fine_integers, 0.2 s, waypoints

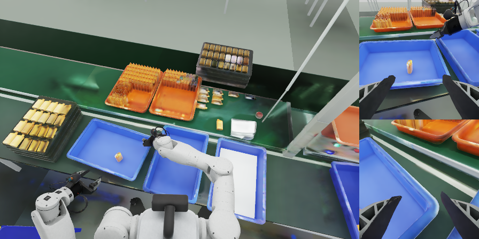R 564 168 124, 59 48 -65, 54 -83 -13, 70. L 257 398 255, 75 -34 -56, -39 -92 3, 82. Camera -94 -21 1285, 57 0 -82, 3 -100 3
56394,16771,12409,-24882,-6589,-10808,6971,25737,39795,25473,25579,-4908,13395,8220

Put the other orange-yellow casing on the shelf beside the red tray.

49784,27028,12810,-23705,-9086,-10896,6968,25737,39794,25473,25579,-4908,13395,8220
